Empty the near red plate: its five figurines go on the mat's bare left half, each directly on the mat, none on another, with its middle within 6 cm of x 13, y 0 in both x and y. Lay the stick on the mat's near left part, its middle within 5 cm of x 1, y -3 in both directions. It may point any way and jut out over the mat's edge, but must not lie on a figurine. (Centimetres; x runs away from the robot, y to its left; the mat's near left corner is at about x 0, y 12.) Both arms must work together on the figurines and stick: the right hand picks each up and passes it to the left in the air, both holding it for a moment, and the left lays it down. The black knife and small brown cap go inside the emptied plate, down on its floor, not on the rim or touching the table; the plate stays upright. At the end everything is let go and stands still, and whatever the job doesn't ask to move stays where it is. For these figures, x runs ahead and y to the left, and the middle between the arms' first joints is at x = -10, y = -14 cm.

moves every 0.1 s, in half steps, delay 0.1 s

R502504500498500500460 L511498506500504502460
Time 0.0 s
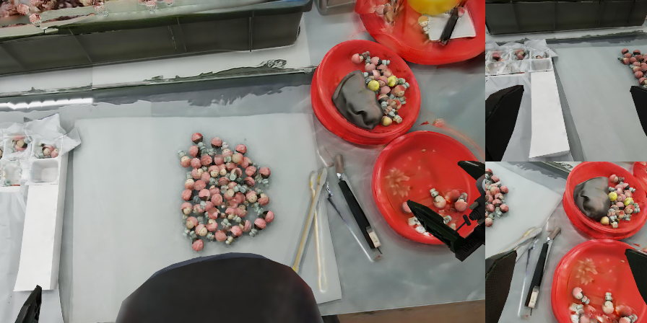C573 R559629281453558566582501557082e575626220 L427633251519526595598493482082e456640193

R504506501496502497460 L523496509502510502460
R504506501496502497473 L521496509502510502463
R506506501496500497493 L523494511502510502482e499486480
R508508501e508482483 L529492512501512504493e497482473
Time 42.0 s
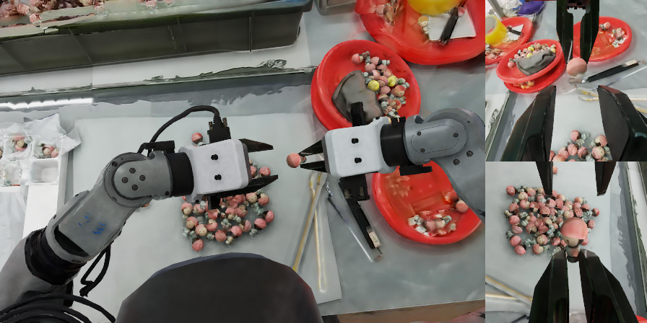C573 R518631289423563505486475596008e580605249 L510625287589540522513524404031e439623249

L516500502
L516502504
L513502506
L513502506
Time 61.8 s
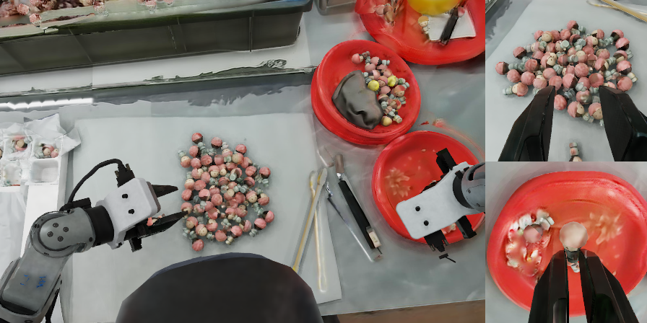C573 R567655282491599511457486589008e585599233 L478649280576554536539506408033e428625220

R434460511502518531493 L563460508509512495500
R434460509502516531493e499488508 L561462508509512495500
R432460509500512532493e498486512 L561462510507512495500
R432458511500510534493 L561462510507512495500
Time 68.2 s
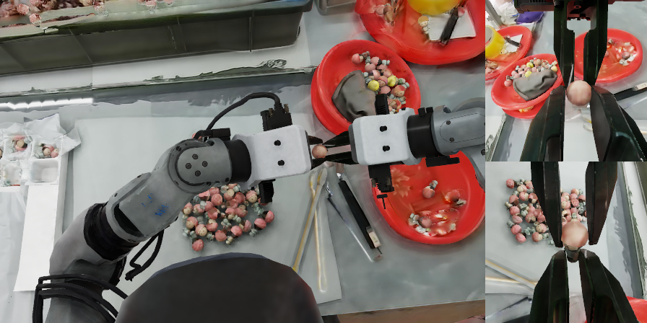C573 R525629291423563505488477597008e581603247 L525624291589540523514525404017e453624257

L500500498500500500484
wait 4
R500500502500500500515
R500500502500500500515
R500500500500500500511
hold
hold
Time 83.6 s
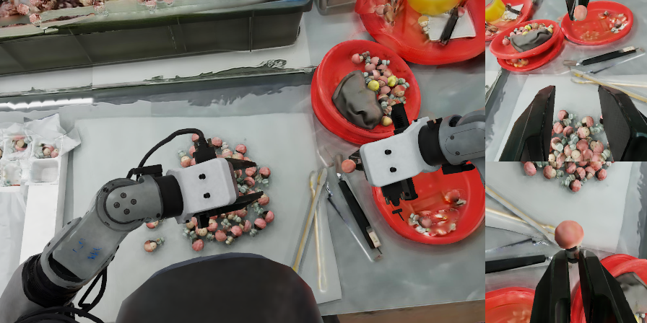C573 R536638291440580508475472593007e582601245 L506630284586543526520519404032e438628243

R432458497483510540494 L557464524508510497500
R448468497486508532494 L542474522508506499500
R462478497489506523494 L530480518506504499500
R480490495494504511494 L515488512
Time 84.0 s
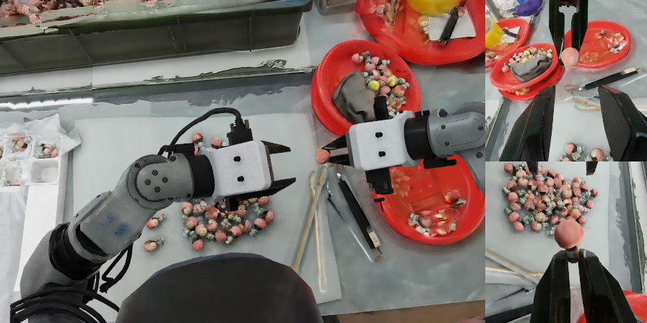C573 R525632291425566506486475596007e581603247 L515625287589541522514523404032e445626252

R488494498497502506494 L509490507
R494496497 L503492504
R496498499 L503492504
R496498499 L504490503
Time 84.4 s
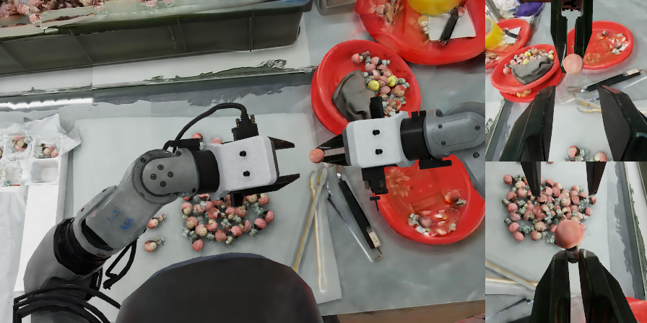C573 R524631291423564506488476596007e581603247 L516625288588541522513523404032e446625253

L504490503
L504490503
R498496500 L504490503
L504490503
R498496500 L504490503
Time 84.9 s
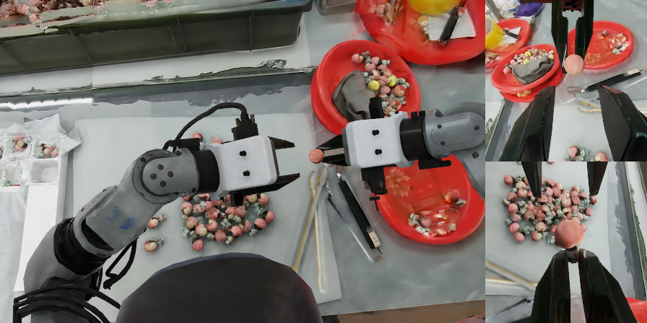C573 R524631291423564506488477597007e581603247 L516625288589541522513523404032e446625253

L502494502
L500496502
hold
hold
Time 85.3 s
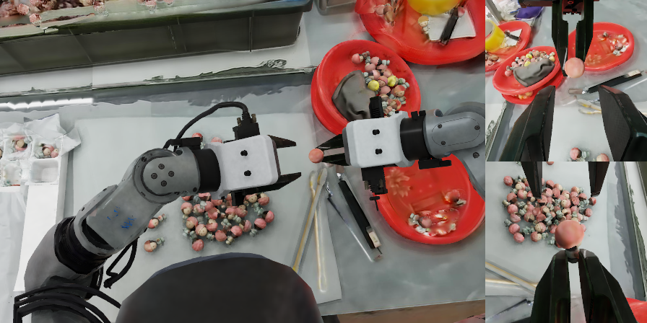C573 R524631291423563506488477596007e581603247 L517624288589541522513524404032e446625253

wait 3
L506498501
L512500504
L516502504
L514506504
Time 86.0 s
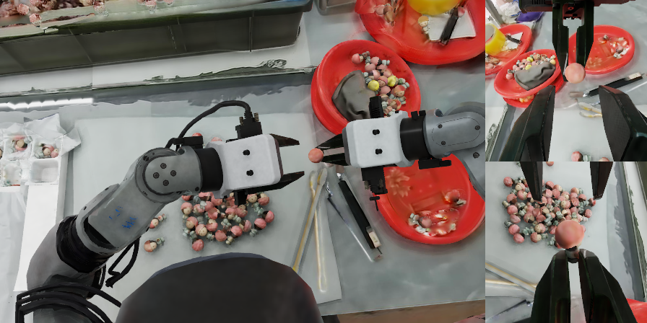C573 R523631291423563506488476596007e581603247 L518623288589540522513525404032e447625254

L514506502
L512506504
L512506504
L510508503
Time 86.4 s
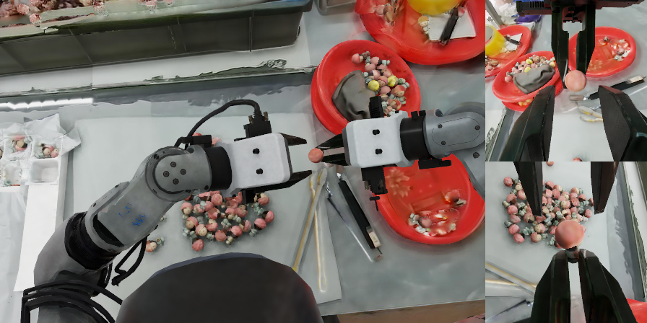C573 R523631291423563506488476596007e581603247 L520624289589540522513525404032e448625255

L508506501
L508504501
L510504501
L512504502
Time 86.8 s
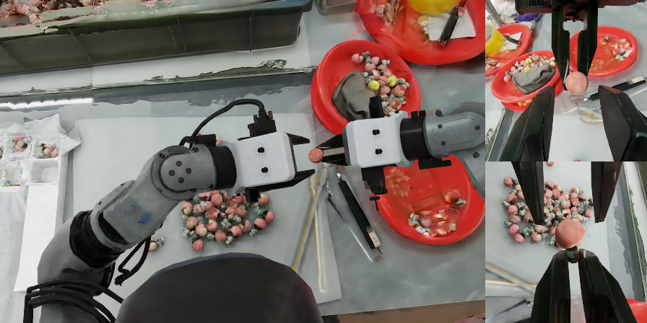C573 R523631291423563506488476596007e581603247 L521624289589540522513524404032e449625255

L512506502
L512506502
L510504501
L508504503
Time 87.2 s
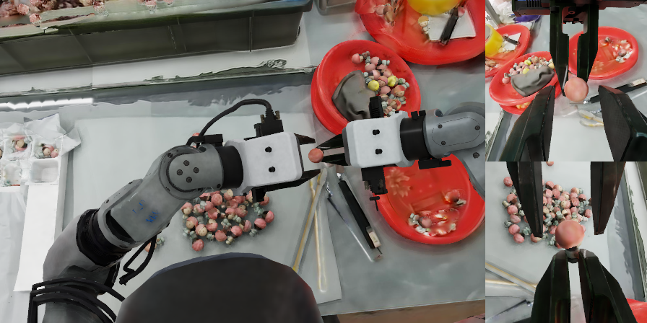C573 R523631291423563506488476596007e581603247 L523625289589540522513524404032e451625256

L508504501
L506504501
L506502501
hold
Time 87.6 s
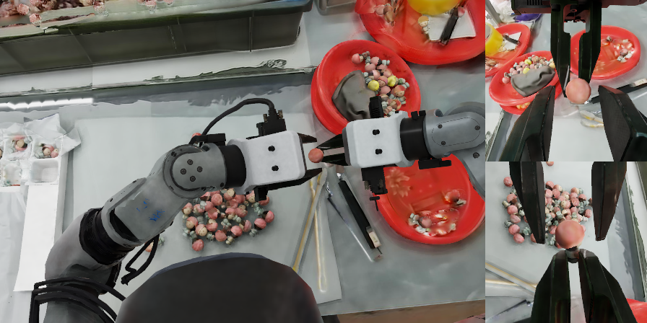C573 R523631291423563506488476596007e581603247 L524626290589540523514524404032e451625256

hold
L502500498500500500468
L502500498500500500468
L502500498500500500481
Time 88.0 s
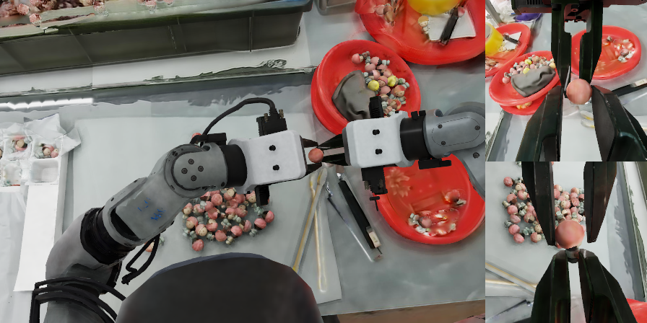C573 R523631291423563506488476596007e581603247 L524626290589541523514524404018e451625256

L502500498500500500485
L502500498500500500485
L502500498500500500485
hold
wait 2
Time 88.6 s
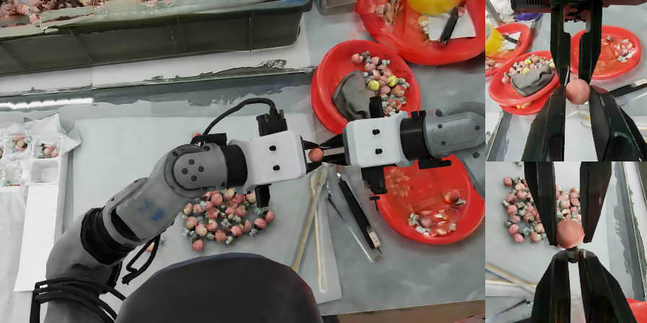C573 R523631291423563506488476596007e581603247 L524626290588541523514524404016e452625256

hold
R500500500500500500516
R500500500500500500516
R500500500500500500512
hold
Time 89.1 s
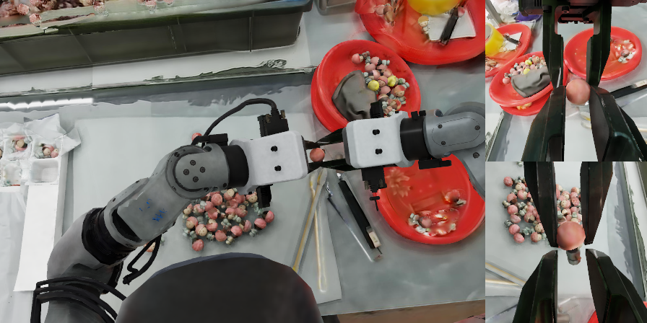C573 R524631291423563506488477597020e581603247 L524626290588540523514524404016e452625256

hold
hold
hold
R510500499 L492498499
R522498499503500496500 L484496498
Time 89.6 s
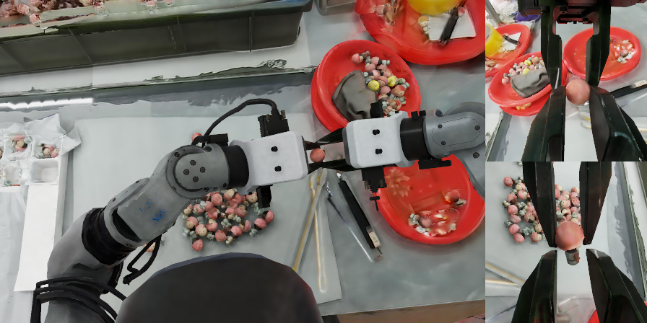C573 R524631291423563506488477597021e581603247 L524626290589540523514524404016e451625256

R530500500505500493516 L474498497
R534500500508500487516 L469502494496498499490
R534504500508500483509 L467504494496496499490
R532502500508500483500 L471502494
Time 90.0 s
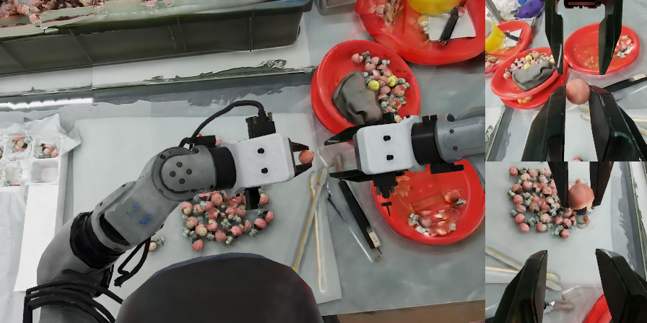C573 R528632289426567506487476596036e582602244 L520626289588541523514524404016e448625254

R526504499508502485500 L468508496496496501490
R522506499508502485500 L468510496496494501490
R520508499508502485500 L466512496494494501490
R520506499508502483500 L466512496494494501490
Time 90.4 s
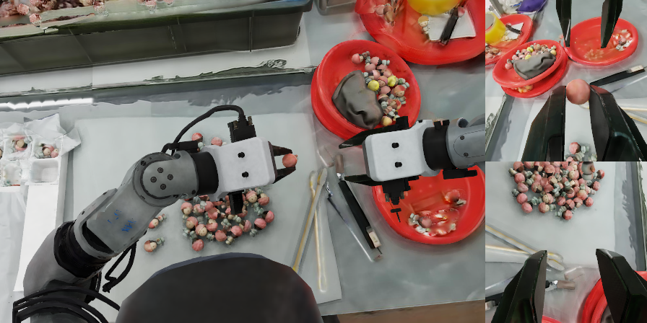C573 R533633289432572509486475596036e583600242 L515627288587542525516523404016e445626252

R520508499506502483500 L466512496494494501490
R518506500506502485500 L472510496
R518508500506502487500 L472512496496496499490
R520510499506502487500 L470512496496496499490
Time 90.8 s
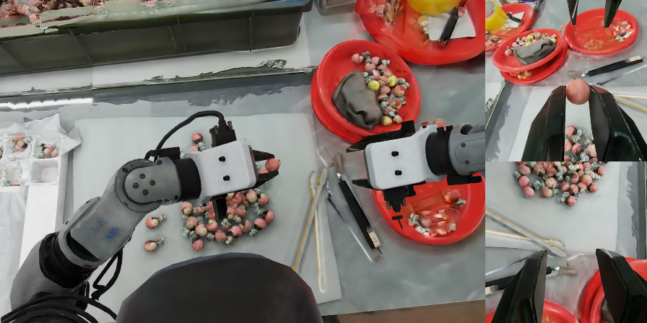C573 R536635288438577512484473595036e584598240 L510629288586544526519520404016e441627248

R521510497506504487500 L468512496496494501490
R520508499506504487500 L468512496496494501490
R520508499506504485500 L468512496496494499490
R520508499506504487500 L470512498
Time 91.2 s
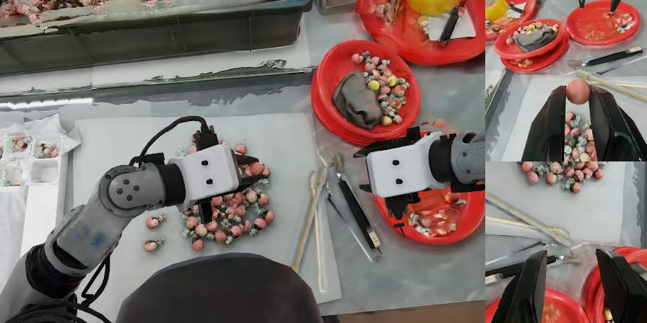C573 R539636287443581514484472595036e584598238 L504631287585545527521518404016e438627244

R521510497506504487500 L470510498498496500490
R520510499506504489500 L470512498496496501490
R522510499504504486500 L466514498496494501490
R523512497504506486500 L466514498496494501490
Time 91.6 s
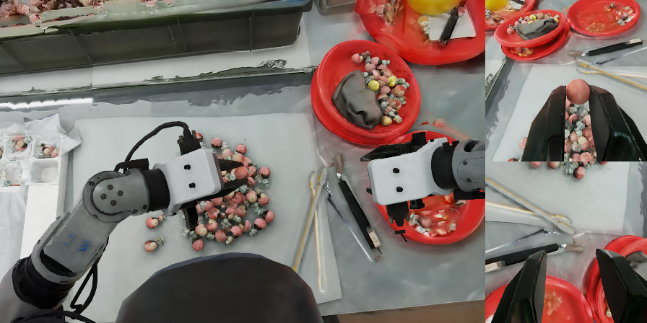C573 R541638286449584517483471594036e584598236 L500634286584546528523516404016e435627240

R523512495504506486500 L464514497496492501490
R521510497504506488500 L470512498496494501490
R522508499503506490500 L468512498496494501490
R523510497501508490500 L468514498496494501490
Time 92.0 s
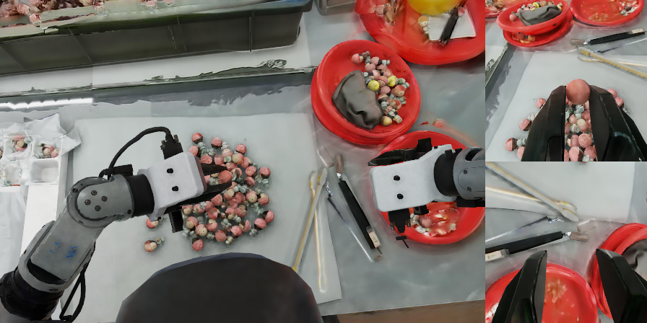C573 R544640285455587520484470594036e585599234 L494636285583547530526514404016e433627236

R523512495501508490500 L464516499496494501490
R523512495502508488500 L464514499496494501490
R523512495502508488500 L464514499496494501490
R523510497501506490500 L466514500496492501490e495504477
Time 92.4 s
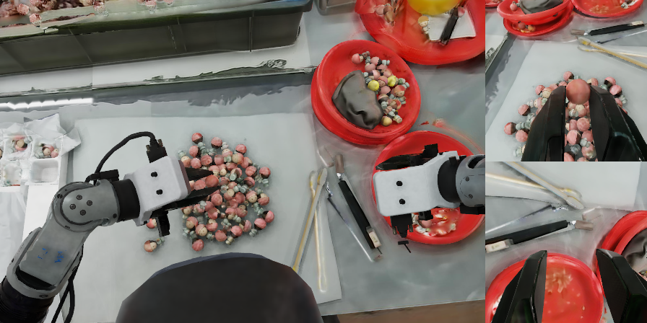C573 R548641284460589522486471595036e585599231 L489638284582548530528511405016e431627232

R523512497501506490500 L466514498496492501490e497506477
R523512497499508492500 L464514499497492504490
R523512495499508492500 L462516499496494503490
R523512495499510492500 L462516499496494503490
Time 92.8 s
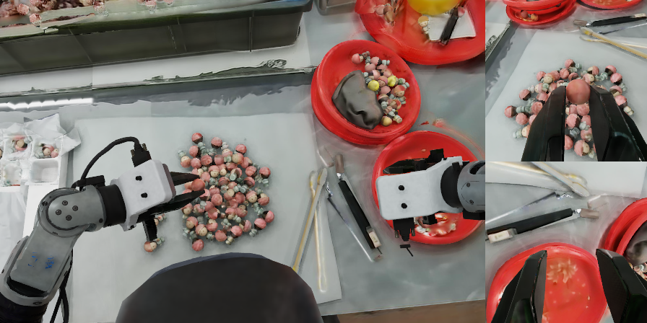C573 R550643283465591523488471595036e585600230 L484640284581549531531509405016e430627228

R523512493499510490500 L462518499496492503490
R521512495499508492500 L466516498496492503490
R523512495499510492500 L466516498496494503490
R523512495497510494500 L464516497496494501490
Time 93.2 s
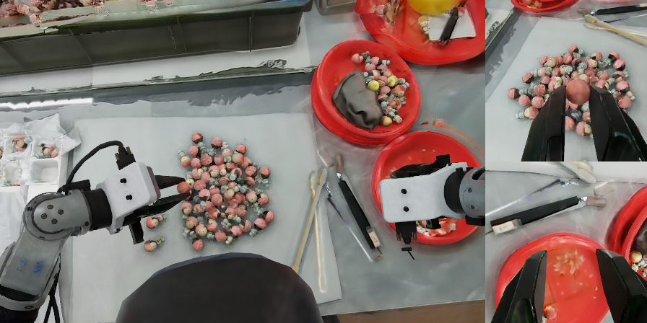C573 R553645282469592524491472596036e585600228 L479642283580551533534507406016e429626224

R525512493497512494500 L460518497496494503490
R523512493497510494500 L460516497496492503490
R525514493497512494500 L460516497496492503490
R523512495497510494500 L464514497496494503490
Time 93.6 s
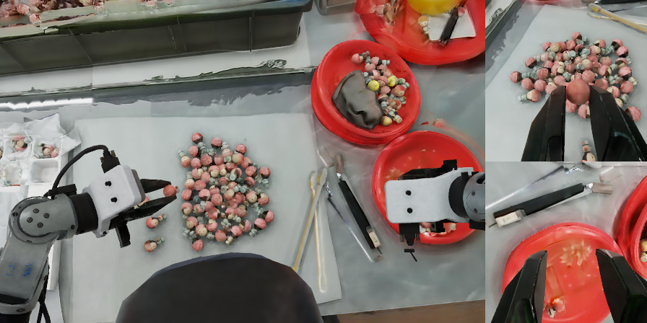C573 R556646281473593524495474596036e585600227 L474645282579552534536506407016e428626222

R523512493495510493500 L464516497496494503490
R523514493493510495500 L464516497496494503490
R525514491493512495500 L462518495496492503490
R526516489493512495500 L460518495496492503490
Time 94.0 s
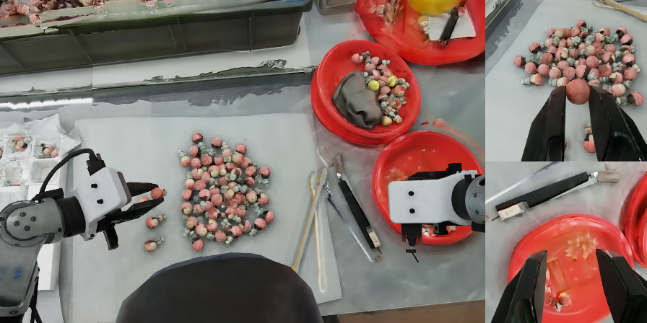C573 R559647280476594523498476597036e585600226 L469647282577553535539504408016e428625219

R528516490491514495500 L460518495496494503490
R525514491493512495500 L462516495496494503490
R526516489491512495500 L462516495496494503490
R526516489491512495500 L463518493494494503490
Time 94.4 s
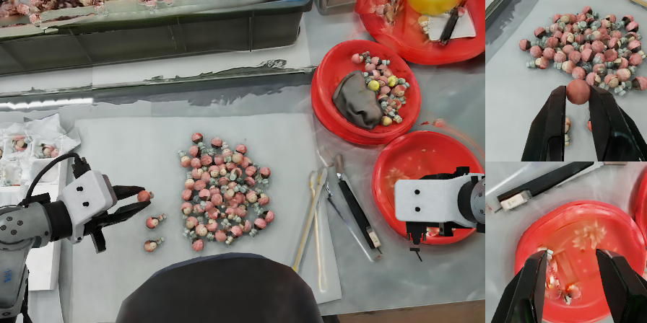C573 R562649279479595521504480598036e585600226 L464649281576554536541502409016e428625217

R528518490489514494500 L462520495494494503490
R528518488489516494500 L460520495493492505490
R528516488488514496500 L461520493493492505490
R522514489490510497500 L469516494496494503490
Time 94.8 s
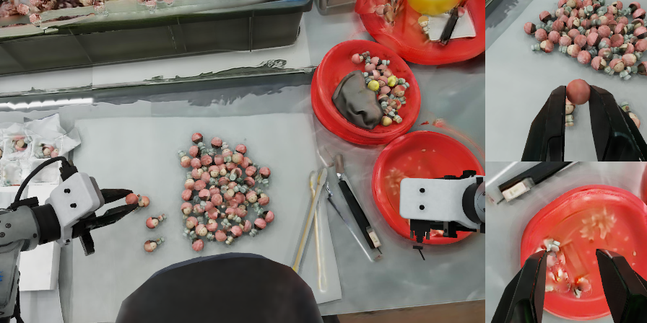C573 R565651278482597518510484598036e585599226 L459652281574556536544500410016e427624216

R524514489488512496500e501488506 L474518495496496503490
R524516489486512496500 L476522495
R524516487486514498500 L479524493
R524516489488514498500 L481526491496496501490
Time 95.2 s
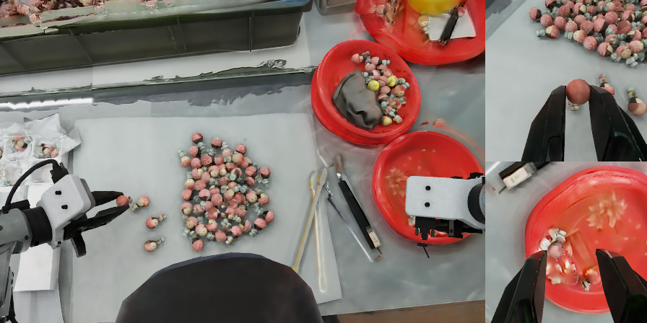C573 R568653277484598513515489598036e585598227 L455654281573557537545500411016e427624216

R522514489490512499500 L483524492496496501490
R519512490490510497500 L485520492496496501490
R515514492492508497500 L489518494
R513516494492508497500 L491518493
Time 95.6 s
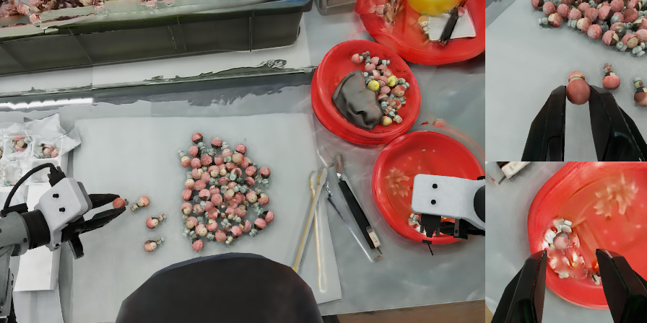C573 R571655276485598509521494598036e585598228 L453657280572558538547500412016e428625216

R513516494494506499500 L493520493
R513514494494506499500 L493518493
R511514493494504499500 L495516493
R509512495494504497500 L495514493
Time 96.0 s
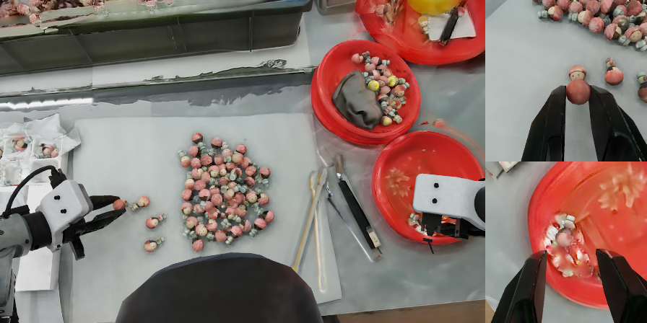C573 R572657275485599507524497597036e585598229 L453659280572558538547500412016e429626216

R509512495496504497500 L495514495
R509512495496504497500 L495514495
R511512495496504497500 L495514495
R511510495496504497500 L495512493
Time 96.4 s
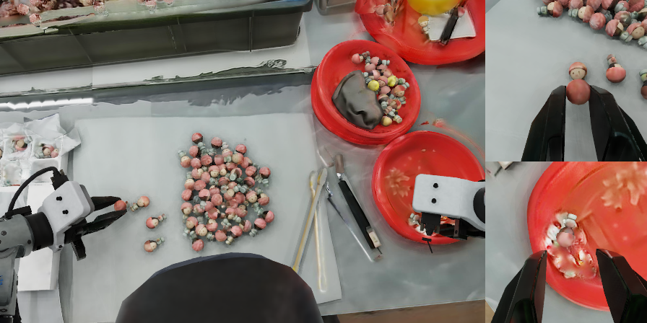C573 R573658275485599505525498597036e585598229 L453661280572558538547499412016e429627216

R509510495 L495510495
R506510497 L495510495
R504512497 L495512495
R506512497 L495512493
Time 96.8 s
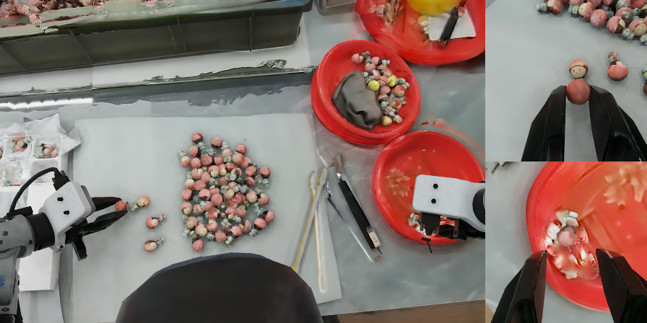C573 R573659274486599505527499596036e585598230 L453662280572558538547499412016e429627216

R506512497 L495510493
R506510497 L495510493
R504508497 L495508493
R504506497 L497508494
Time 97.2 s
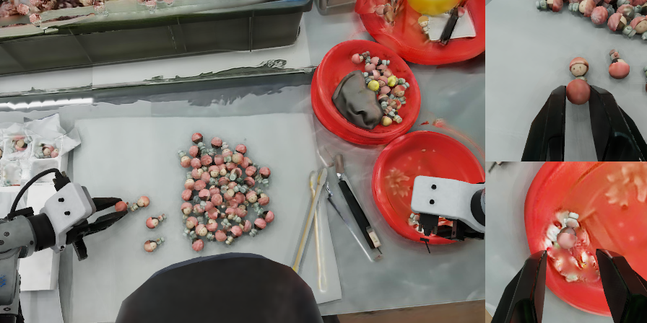C573 R573661274486599505527499596036e585599230 L452663280572558538547500412016e429628216

R504504497 L497506494
R504504497 L495506493
R504502497 L495506495
R506504497 L495506495
R506502497 L495506493
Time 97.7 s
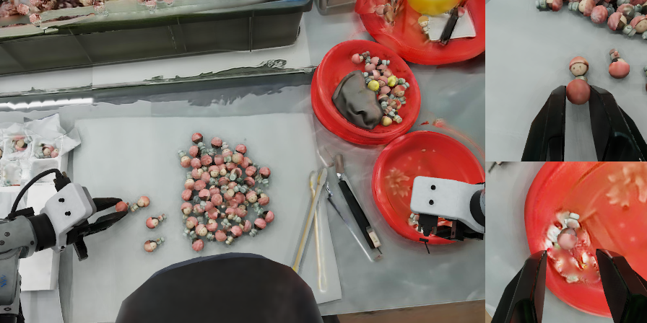C573 R573661274486599505527499596036e585599230 L452663280572558538547500412016e429628216

R506504497 L497504494
R504502497 L497504494
R506504497 L497504494
R504502497 L495504493
R506504497 L495506493
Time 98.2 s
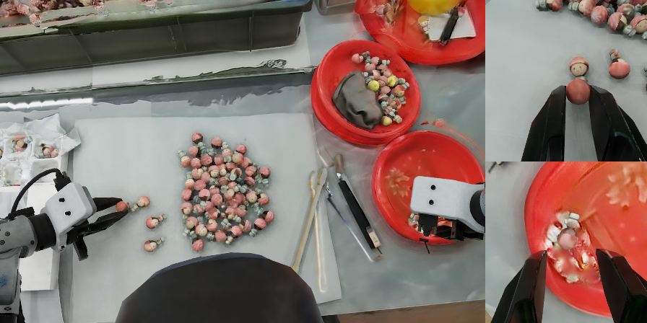C573 R573661274486599505527499596036e585599230 L452663280572558538547500412016e429628216

R504502497 L497504496
R506504497 L497504496
R504502497 L497502496
R506504497 L497502496
R506504497 L496502497
R506504497 L494504497
R504502497 L494504497
R504502497 L494504497
R504502497 L496502497
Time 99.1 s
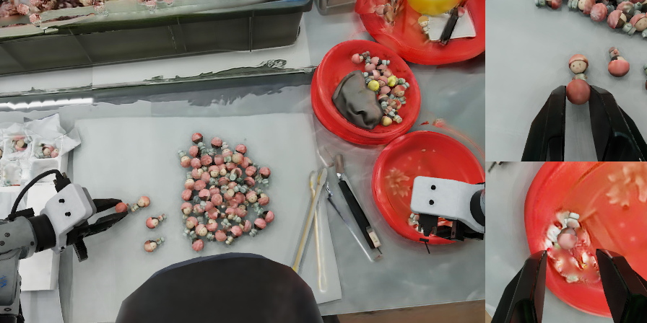C573 R573661274486599505527499596036e585599230 L452663280572558538547499412016e429628216

R506502497 L496502497
R506504497 L497502496
R506504497 L497502496
R506502497 L496502497
R504504499498502500491 L496502497
R502508498498504500491 L496502497
R500510498496502497495 L496502497
R501512496 L496502497
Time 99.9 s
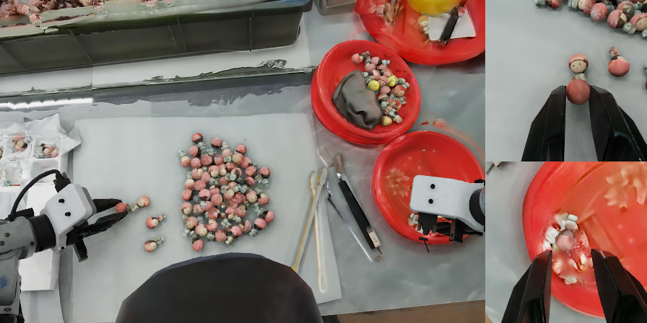C573 R573661275485599505527499596028e585599230 L452663280572558538547499412016e429628216

R501512496 L496502497
R501512496498502500500
R502510498
R502510498
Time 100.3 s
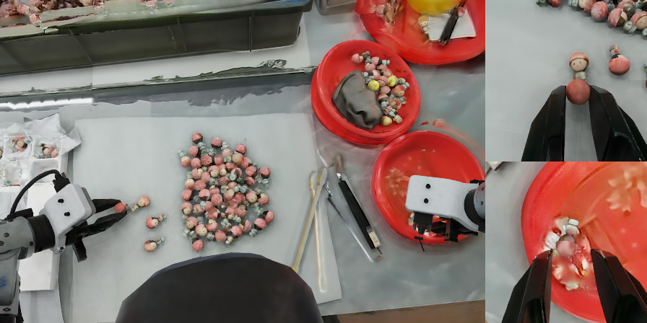C573 R572663275485599504527500596028e585599231 L452663280572559538547499412016e429628216

R503512496
R503512496
R503514496
R504510497
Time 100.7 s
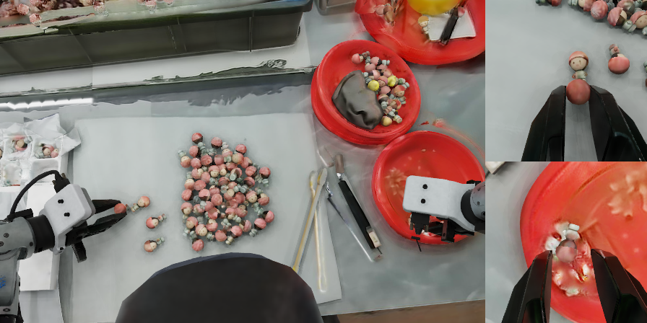C573 R571664275485599504527500596028e585600232 L452664280572559538547499412016e429628216

R507510495
R506508497
R504508497
R504506497
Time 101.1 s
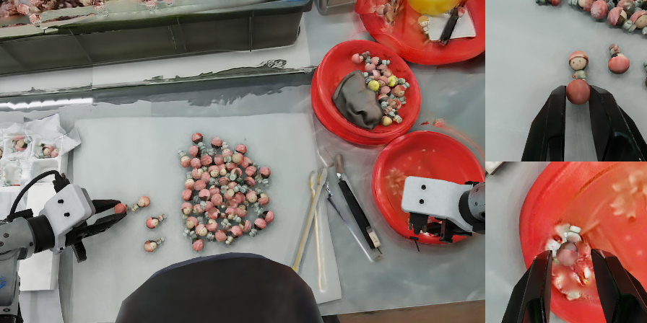C573 R571665275484599504528500596028e585601232 L452664280572559538547499412016e429628216

R504504497
R504504499
R504504497
R504504497
R504502497
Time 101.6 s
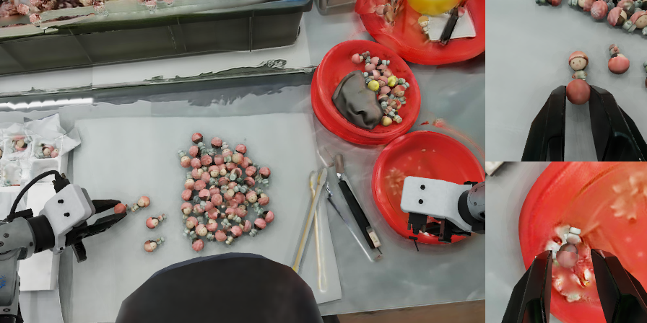C573 R571665275484599504528500596028e585601232 L452664280572559538547499412016e429628216

R506502497
R506502497
R506504497
R506504497
R506504497
R506502497
R506502497
R504502497
R506502497
R506504497
R506502497
R506502497
R506502497
R506502497
R504502497
R506502497
R506504497
R506504497
R508506499 L502500500500500500518
R510510501 L502500500500500500517
R510512503 L500500500500500500514
R512514502
R512514502
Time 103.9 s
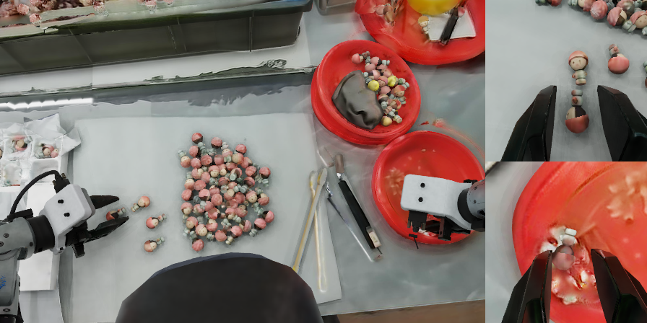C573 R572666276484599504528500596028e584601233 L452664280572559538547499412031e429628216

R512514502
R510510499
R508508497
R506506497499502496472
